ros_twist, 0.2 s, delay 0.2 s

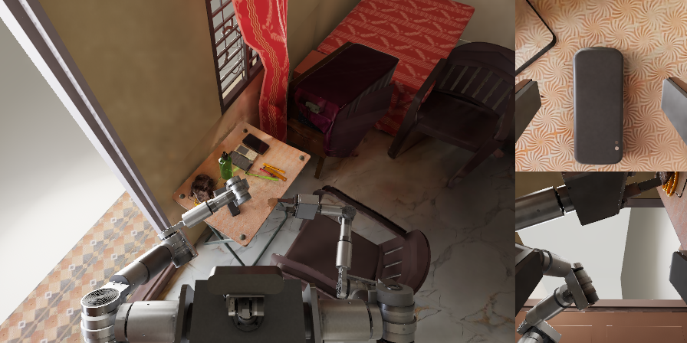R 498 -122 176, 12 99 0, 0 0 -100, 65. L 592 106 81, 29 13 -95, 43 -90 1, 62. Camera -117 -25 1389, 54 0 -84, -1 -100 0

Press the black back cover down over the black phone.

finished: true
